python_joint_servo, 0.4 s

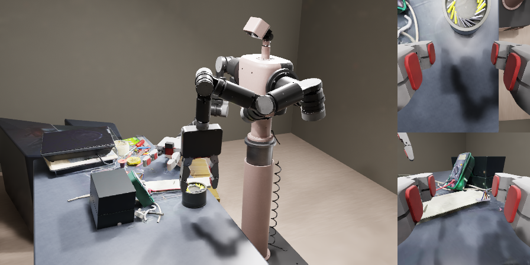R joints -83 95 -144 74 39 6 144, 569 67 88, 64 77 -6, 77 -64 -3, 105. L joints -166 -82 120 -44 -44 111 76, 487 399 126, -1 -18 -98, -99 14 -2, 104. Camera 956 1674 845, -32 -88 -34, -94 35 0
right.servo_j([-1.452, 1.654, -2.519, 1.286, 0.676, 0.106, 2.520])
right.gripper.move(0.105)
left.servo_j([-2.889, -1.432, 2.090, -0.769, -0.776, 1.936, 1.334])
left.gripper.move(0.104)

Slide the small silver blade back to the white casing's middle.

finish()
